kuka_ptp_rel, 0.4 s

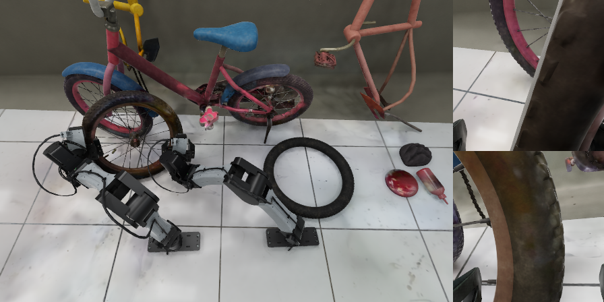R joints 63 131 88 23 54 27, 382 220 144, 97 12 -19, 8 -98 -18, 86. L joints 56 91 65 0 34 25, 335 562 230, 88 29 -38, 26 -96 -14, 85. Camera -196 34 980, 53 -2 -85, -4 -100 0

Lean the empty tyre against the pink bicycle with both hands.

R: PTP_REL {A1 0.80, A2 -16.82, A3 -17.67, A4 -11.83, A5 -2.71, A6 -0.95}
R: GRIP(86.6)
L: PTP_REL {A1 -3.13, A2 -13.81, A3 -1.18, A4 -26.21, A5 -7.43, A6 0.31}
L: GRIP(86.4)
